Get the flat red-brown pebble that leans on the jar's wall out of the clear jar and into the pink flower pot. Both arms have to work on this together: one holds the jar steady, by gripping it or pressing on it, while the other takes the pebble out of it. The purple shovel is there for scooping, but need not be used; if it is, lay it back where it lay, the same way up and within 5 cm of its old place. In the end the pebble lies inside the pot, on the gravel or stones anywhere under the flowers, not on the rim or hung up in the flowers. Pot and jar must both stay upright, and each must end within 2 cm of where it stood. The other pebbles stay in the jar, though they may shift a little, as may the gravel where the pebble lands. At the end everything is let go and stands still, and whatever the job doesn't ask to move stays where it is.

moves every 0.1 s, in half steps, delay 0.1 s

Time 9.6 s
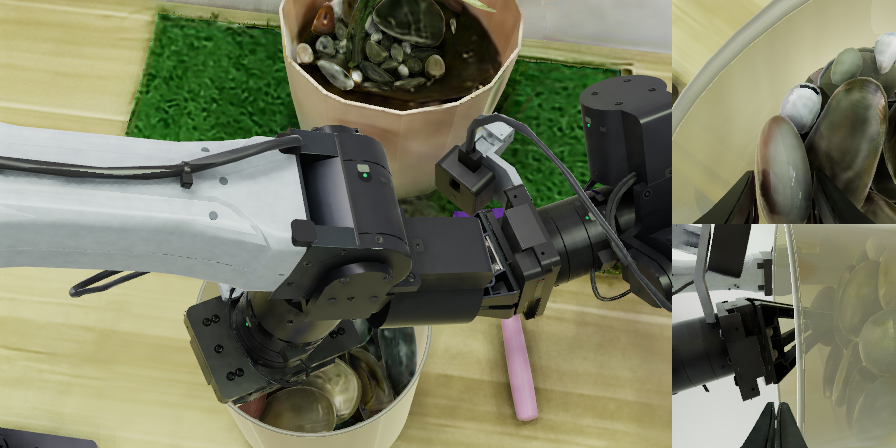C562 R512647313405509469508600503003 L483662305472596505586523546029

R501514504499506496500 L491504494
R501516504497506494500 L491506494
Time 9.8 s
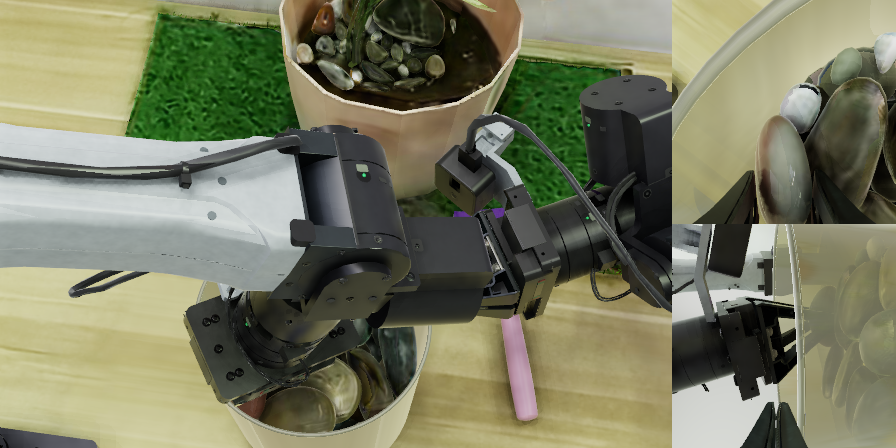C562 R512647313405509469508600504003 L483662305472596505586523546029

R501516504495506493500 L491506496
R501516504495506493500 L491506496
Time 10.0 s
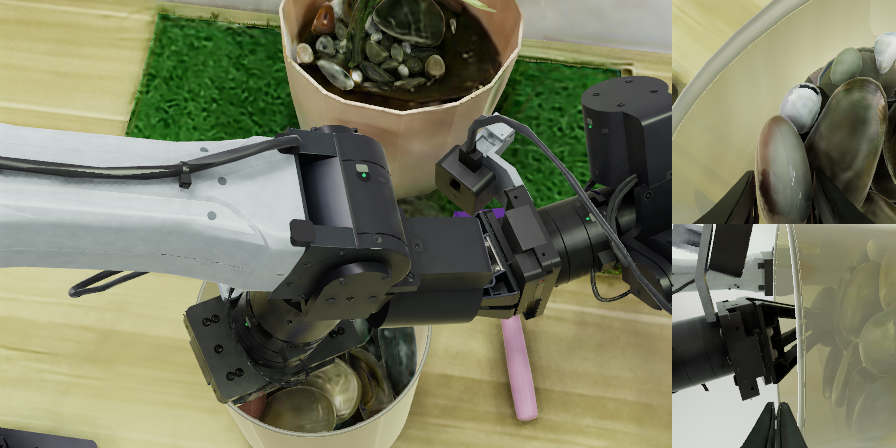C562 R512647313405509469508600504003 L483662305472596505586523546029

R501514504497504494500 L491504496
R501514504497506494500 L491504494499500504485
R501514504497506494500 L491506494499500504485
